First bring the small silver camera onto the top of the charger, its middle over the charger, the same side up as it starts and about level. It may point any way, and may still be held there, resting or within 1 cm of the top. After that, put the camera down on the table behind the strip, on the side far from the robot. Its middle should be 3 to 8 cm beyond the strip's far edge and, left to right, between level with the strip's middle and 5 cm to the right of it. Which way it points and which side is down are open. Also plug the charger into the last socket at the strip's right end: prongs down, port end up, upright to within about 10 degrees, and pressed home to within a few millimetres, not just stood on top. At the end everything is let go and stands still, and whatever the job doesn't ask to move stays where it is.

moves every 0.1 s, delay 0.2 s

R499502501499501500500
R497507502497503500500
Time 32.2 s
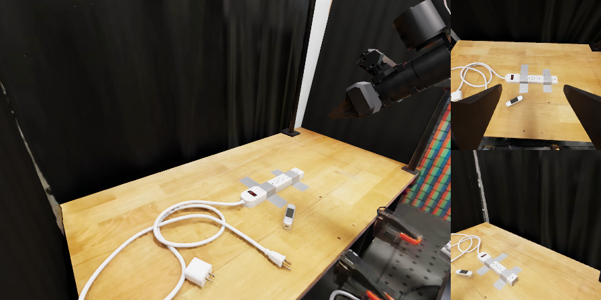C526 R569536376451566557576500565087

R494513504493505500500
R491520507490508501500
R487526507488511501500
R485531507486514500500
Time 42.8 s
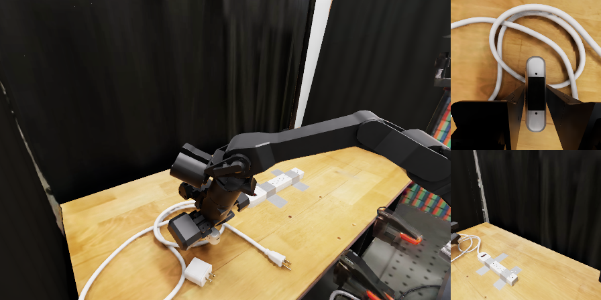C526 R494601358473592527571500570022

R559499615500503500490
R568498606501503500490
R571498593502504500490
R565497575502503501490
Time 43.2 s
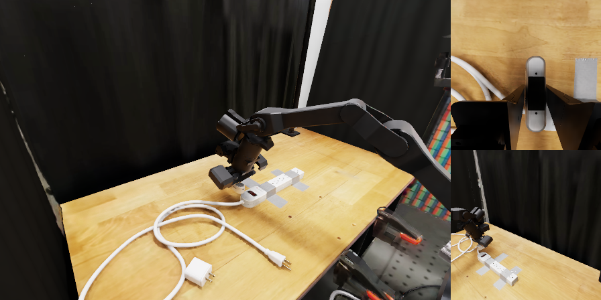C526 R517601405474592529575501566022

R552498553502501501490
R533500531
R512500511
hold
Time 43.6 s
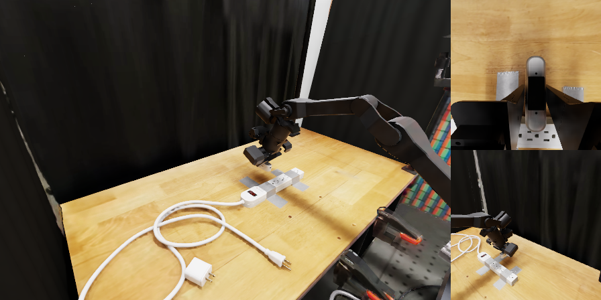C526 R538600429475591532577499564022

hold
hold
hold
hold
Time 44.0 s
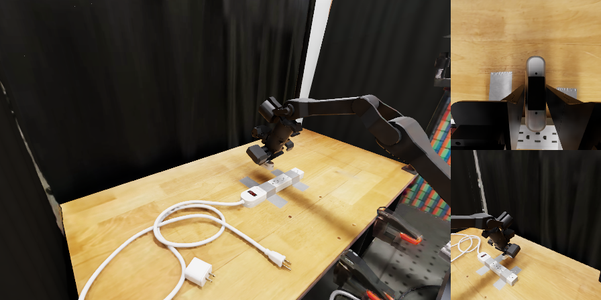C526 R538600428474591532577500564022

hold
R500507500
R500512501
R499515501
R500510500
R500509500
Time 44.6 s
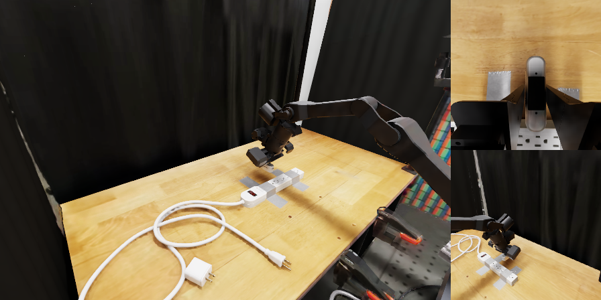C526 R538604428474591531577500564022

R499512500
R499512500
R500512500
R500509501
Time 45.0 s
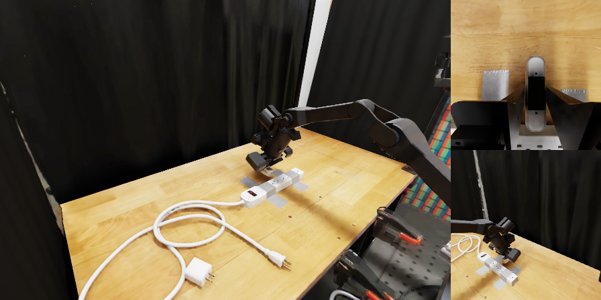C526 R538609428474591531577500564022

R499508500
R500507500
R499506500
R500503500
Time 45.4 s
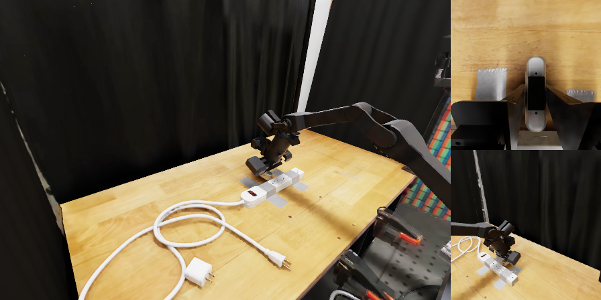C526 R538612428474591531577500564022

R499502500
R500501500500501500521
R500500500500501500521
R500500500500500500520
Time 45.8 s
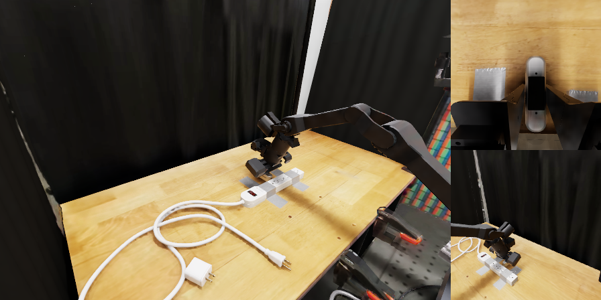C526 R538613429474591531577500564023

hold
R500493500500500500529
R501488499500501500531
R501484498500500500517
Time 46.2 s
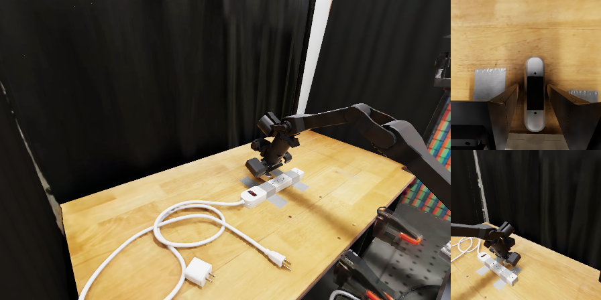C526 R538611428474591531577500564065

R500485498
R501486498
R501486498
R501484498
